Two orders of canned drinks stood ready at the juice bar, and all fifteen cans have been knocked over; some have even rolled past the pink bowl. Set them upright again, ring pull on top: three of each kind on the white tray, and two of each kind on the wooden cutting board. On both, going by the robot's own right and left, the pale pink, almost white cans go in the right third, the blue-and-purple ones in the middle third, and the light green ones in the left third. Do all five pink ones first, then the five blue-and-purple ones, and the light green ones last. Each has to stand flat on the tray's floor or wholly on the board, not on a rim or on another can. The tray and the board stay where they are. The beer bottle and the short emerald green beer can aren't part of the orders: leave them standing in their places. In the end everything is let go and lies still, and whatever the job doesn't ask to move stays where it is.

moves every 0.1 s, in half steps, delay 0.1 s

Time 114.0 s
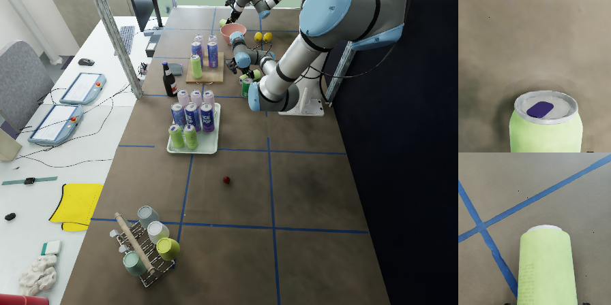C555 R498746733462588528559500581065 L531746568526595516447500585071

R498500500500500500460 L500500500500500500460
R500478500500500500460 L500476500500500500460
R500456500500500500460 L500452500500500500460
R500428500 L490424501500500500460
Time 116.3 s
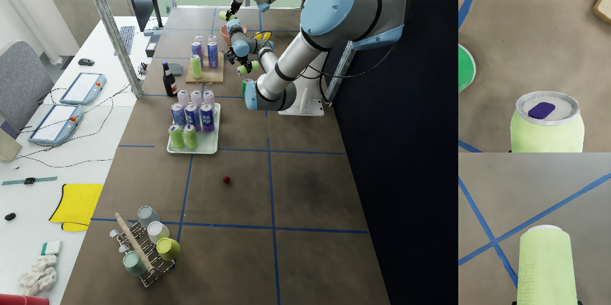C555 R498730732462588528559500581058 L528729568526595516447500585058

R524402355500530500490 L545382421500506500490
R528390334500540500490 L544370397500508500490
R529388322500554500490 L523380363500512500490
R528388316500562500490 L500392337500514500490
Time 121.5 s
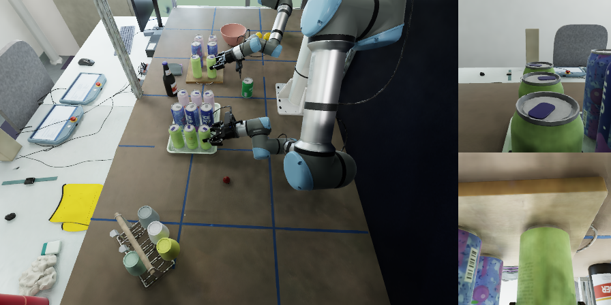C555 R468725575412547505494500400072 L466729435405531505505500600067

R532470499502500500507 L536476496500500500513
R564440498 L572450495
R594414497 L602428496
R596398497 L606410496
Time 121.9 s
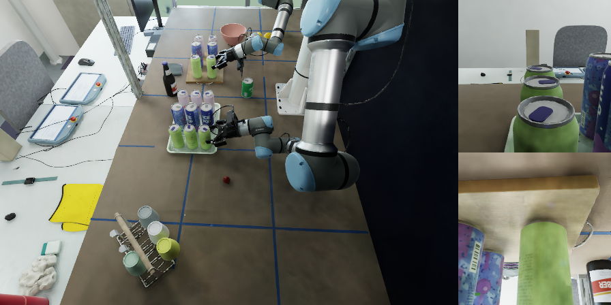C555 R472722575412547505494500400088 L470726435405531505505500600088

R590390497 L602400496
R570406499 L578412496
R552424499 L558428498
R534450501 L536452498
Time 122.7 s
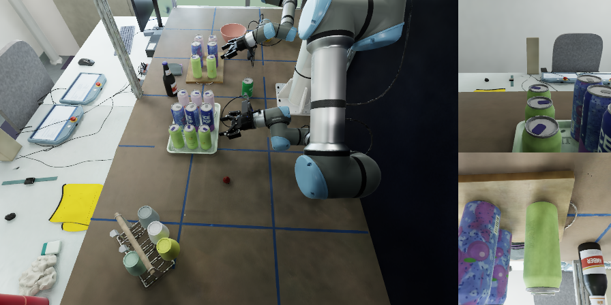C555 R485704574412547505494500400088 L485710434405531505505500600088

hold
hold
hold
hold
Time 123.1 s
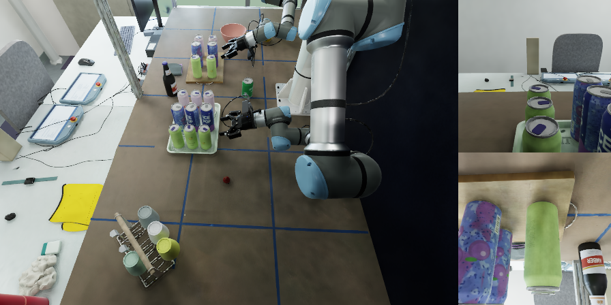C555 R486704574412547505494500400088 L485710434405531505505500600088

hold
hold
hold
hold
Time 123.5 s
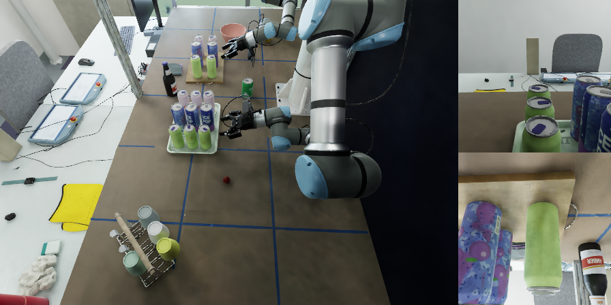C555 R486704574412548505494500400088 L485710434405531505505500600088

hold
hold
hold
hold
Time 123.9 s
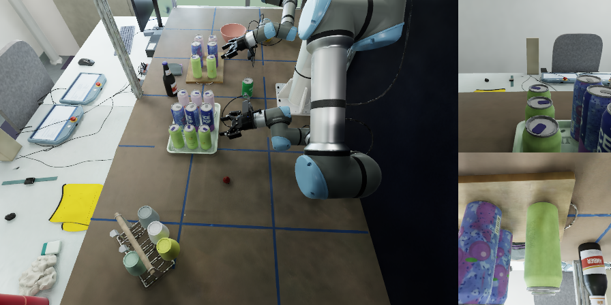C555 R486704574412548505494500400088 L485710434405531505505500600088

hold
hold
hold
hold
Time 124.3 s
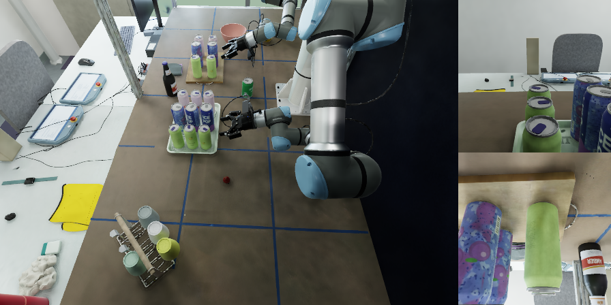C555 R486704574412548505494500400088 L485710434405531505505500600088

done
